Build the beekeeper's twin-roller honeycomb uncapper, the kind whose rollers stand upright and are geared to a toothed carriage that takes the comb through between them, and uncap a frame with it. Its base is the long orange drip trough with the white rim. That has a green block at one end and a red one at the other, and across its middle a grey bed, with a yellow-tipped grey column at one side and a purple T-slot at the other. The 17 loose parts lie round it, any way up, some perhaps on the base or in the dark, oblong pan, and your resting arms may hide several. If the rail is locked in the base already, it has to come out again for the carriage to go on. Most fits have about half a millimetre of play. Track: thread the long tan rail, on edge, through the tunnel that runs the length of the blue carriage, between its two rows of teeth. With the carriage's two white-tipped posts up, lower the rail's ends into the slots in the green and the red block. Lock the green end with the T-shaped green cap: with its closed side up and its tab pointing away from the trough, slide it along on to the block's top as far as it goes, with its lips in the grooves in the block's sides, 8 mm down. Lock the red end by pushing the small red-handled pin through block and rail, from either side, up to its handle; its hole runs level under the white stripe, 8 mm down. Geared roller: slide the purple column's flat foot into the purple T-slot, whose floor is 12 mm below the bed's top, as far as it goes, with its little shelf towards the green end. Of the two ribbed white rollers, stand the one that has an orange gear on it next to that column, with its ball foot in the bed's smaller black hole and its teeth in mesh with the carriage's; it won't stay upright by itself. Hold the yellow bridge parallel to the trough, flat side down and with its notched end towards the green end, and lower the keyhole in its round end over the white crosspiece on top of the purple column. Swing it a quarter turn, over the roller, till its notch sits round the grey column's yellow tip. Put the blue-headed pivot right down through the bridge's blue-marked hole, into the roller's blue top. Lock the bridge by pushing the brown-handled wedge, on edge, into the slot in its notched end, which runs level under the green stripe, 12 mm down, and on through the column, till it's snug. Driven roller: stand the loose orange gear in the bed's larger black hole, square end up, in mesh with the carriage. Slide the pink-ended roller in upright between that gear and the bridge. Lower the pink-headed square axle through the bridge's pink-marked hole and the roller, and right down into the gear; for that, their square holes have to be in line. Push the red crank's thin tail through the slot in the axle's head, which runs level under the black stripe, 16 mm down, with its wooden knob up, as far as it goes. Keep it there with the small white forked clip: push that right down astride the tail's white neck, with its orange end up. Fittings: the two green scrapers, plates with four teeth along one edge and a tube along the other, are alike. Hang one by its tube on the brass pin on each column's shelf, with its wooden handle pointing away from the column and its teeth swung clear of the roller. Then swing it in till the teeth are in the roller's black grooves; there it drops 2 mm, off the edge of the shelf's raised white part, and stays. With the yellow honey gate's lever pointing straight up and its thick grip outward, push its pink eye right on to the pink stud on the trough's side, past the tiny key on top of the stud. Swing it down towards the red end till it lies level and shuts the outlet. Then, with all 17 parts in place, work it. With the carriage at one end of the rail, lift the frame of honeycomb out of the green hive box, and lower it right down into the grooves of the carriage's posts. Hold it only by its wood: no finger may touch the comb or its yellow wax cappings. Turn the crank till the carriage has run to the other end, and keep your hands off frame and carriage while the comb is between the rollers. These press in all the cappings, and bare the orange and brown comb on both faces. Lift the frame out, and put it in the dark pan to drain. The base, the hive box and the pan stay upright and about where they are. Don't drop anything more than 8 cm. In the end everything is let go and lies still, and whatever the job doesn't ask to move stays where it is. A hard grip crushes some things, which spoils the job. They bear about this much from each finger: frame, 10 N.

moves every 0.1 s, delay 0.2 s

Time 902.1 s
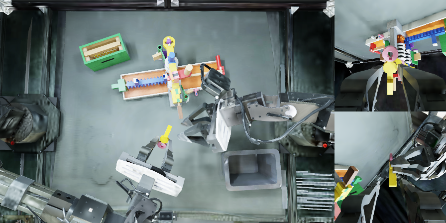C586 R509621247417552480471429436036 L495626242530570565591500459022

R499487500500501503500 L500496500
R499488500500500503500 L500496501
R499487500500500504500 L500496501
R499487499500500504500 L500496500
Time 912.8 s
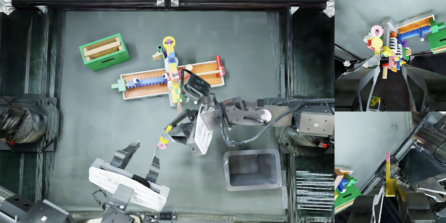C586 R499623245416551481471429436016 L484608243527578556593494463034

L472491527488497502500
R506507499504498500490 L471492525488497501500
R511514497508495500490 L469493523487497500500
R515520496510494500490 L470494521487498499500
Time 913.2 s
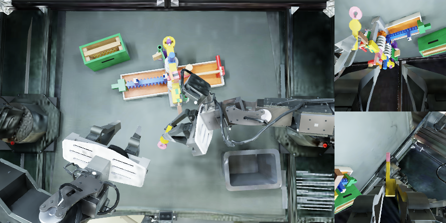C586 R499624246416551481472430435016 L474603253525586546594490469034

R518521496510494500490 L468495519487498498500
R520522497511494499490 L466497517487498498500
R520522498511494499490 L467497515488498497500
R521523499512493498490 L466498512487498496500
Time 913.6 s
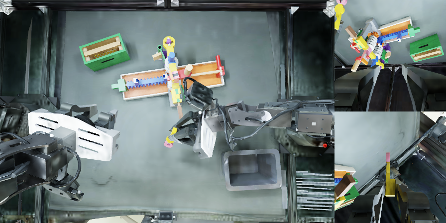C586 R504631245418554481478440423016 L462598260528591532594481474034

R522525501512493498490 L465499509487498495500
R521522501511493498490 L468501506488499495500
R522523503511493498490 L468502503488499494500
R523525505513493497490 L466503499488499492500
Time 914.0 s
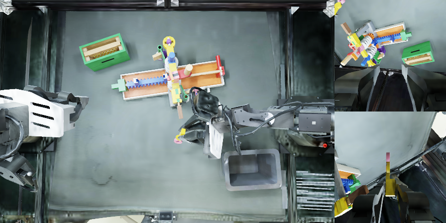C586 R510639246421558482485454413016 L449595265535591520593469479034

R520522506511495497490 L473504499490499494500
R521523509512494497490 L474504495490499492500
R524526511514492497490 L471506491489499490500
R519520510509495497490 L480506492492499493500
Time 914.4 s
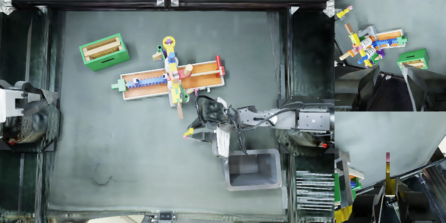C586 R517647247424563484494469405016 L437593265546588510588455485034

R519521515509495497490 L482507489492499491500
R521525519513492496490 L480508485492499489500
R519525528513491496490 L480507484493498487500
R516525534511492496490 L486508484494499488500
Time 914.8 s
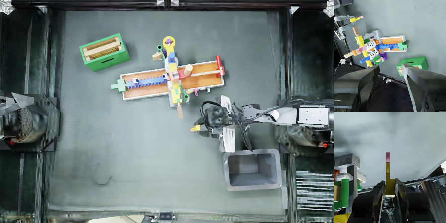C586 R522653252427567487504486401016 L426592261561579504579440490034

R513520531508494496490 L492509485495500491500
R508514528504497497490 L500509490497501497500
R504509523 L505508494
R500505522 L507508497500500503500
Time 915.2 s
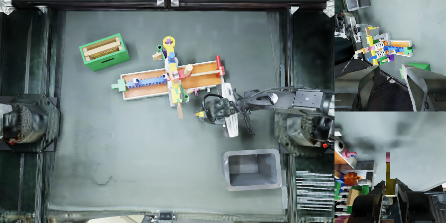C586 R526659263431571490513499401016 L420593257573569501569427495034

R498502519500500500490 L507508498500500504500
R499501513 L508509496500501504500
R499501511 L508509497499500504500
R499501510 L507509497499500505500
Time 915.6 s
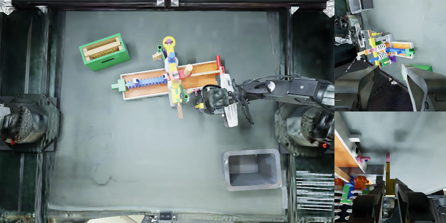C586 R525660270431572490514499401016 L420593257573568501568427494034

R499500510 L507508497499501504500
R500500509 L507508498500500504500
R500500508 L507508498499500504500
R500500509 L508508496499501505500
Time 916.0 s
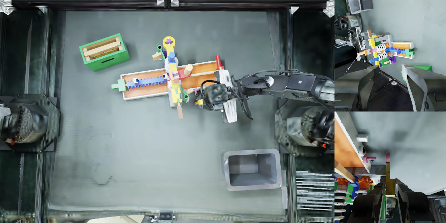C586 R525660272431572489515500401016 L419593257573568502568427494034

R500500509 L508508496499501505500
R500501507 L508508497499500505500
R500500504 L508508498500500504500
R500500503 L508508498499500505500
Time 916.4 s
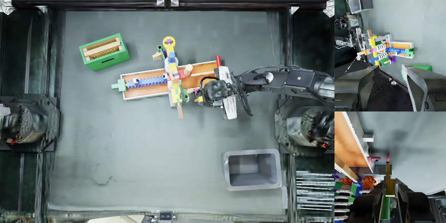C586 R525660275431572490515500401016 L419593257573568501568427494034

R500500503 L508508496499501505500
R500500503 L508508497499500505500
R501501503 L508508498499500504500
R501500503 L508508497499500504500
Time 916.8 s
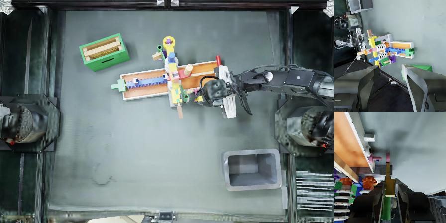C586 R525660275431572489515500401016 L419593257573568501568427494034

R501500503 L508508497499500504500
R501500502 L508508497499500505500
R501500502 L508508496499501505500
R501500502 L507508497500501505500
R501500502 L508508497500501505500
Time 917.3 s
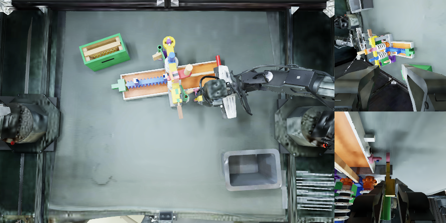C586 R525660275431572489515500401016 L419593257573568501568427495034

R501500502 L508508497500501504500
R501500502 L508508496499501504500
L508508496499501504500
L508508497499500505500
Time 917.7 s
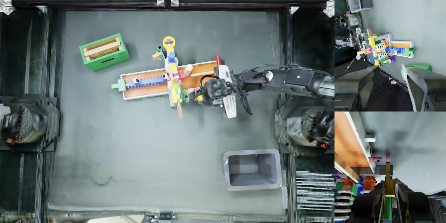C586 R525660275431572490514499401016 L419593257573568502568427494034

L507508497499500505500
L508508497499500505500
L508508497499500504500
L508508496499501504500
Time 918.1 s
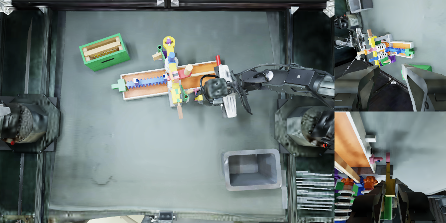C586 R525660275431572489514499401016 L419593257573568502568427495034

L508508497499501504500
L508508497500501505500
L507508498499500505500
L508508497499500505500
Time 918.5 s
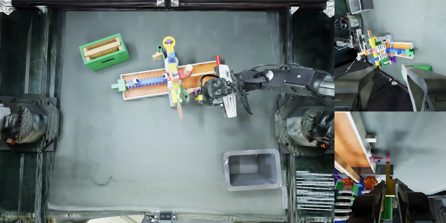C586 R525660275431572490514499401016 L419593257573568502568427494034

L508508497499500504500
L508508497499500504500
L508508496499501505500
L508508496499501505500
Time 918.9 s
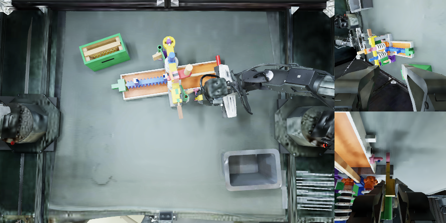C586 R525660275431572490514499401016 L419593257573568502568427495034

L508508497500501505500
L508508497499500505500
L508508497499500505500
L508508497499500504500
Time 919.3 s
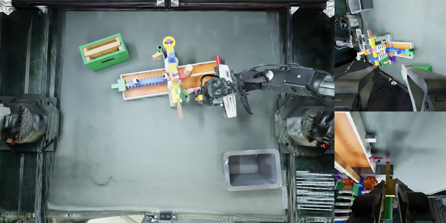C586 R525660275431572490514499401016 L419593257573568501568427494034

L508508497499500504500
L508508496499501505500
L508508496499501505500
L508508497500501505500
L508508498500500505500
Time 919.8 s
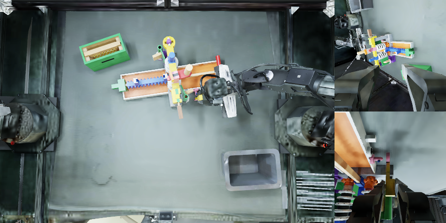C586 R525660275431572490514499401016 L419593257573568501568427494034

L508508497499500505500
L508508496499501504500
L508508496499501504500
L508508497499500504500
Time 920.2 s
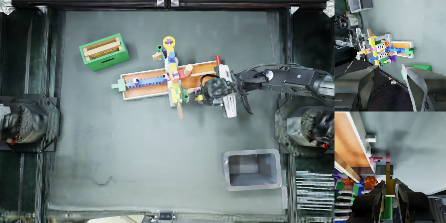C586 R525660275431572490514499401016 L419593257573568501568427494034

L507508498499500505500
L507508498500500505500
L507508498500500505500
L508508497499500504500
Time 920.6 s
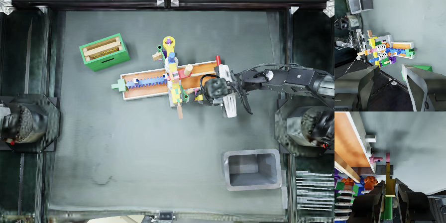C586 R525660275431572490514499401016 L419593257573568501568427494034

L508508496499501504500
L508508497499500504500
L508508497499500504500
L507508497499500505500
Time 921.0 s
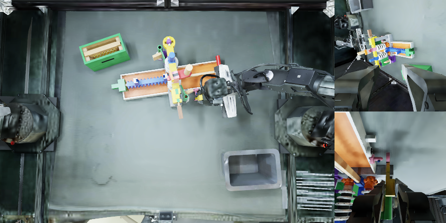C586 R525660275431572490514499401016 L419593257573568501568427494034

L507508498499500505500
R499500502 L507508497499500505500
R499501503 L508508498499500504500
R499501505499500501490 L508508497500500504500
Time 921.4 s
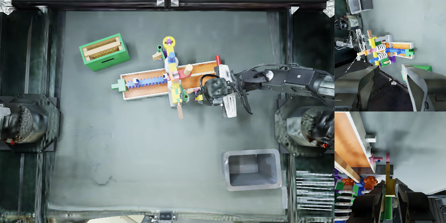C586 R525660275431572489514499401016 L419593257573568501568427494034

R498500507 L508508498500500504500
R498499506 L508508496500501505500
R498498503 L507508496499501505500
R498499502 L507508497499500505500
